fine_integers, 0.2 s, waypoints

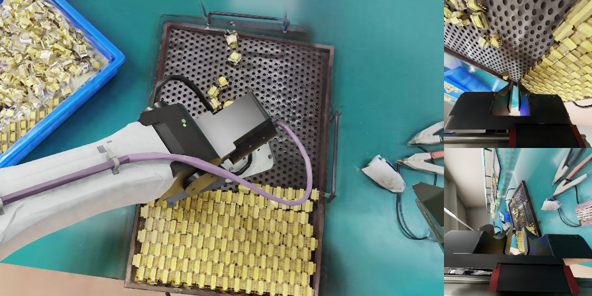R 347 -187 158, 76 51 -41, -18 -44 -88, 26. L 301 135 37, 22 11 -97, -78 -58 -24, 11. Camera 154 8 751, 28 9 -96, 31 -95 0
34656,-18651,15839,-19579,7235,-7920,2612,30089,13517,3712,-26235,13162,-2130,1056

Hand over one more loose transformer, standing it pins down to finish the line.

34653,-18655,15810,-19589,7244,-7919,2621,32754,14145,5262,-24827,13999,-3396,1030
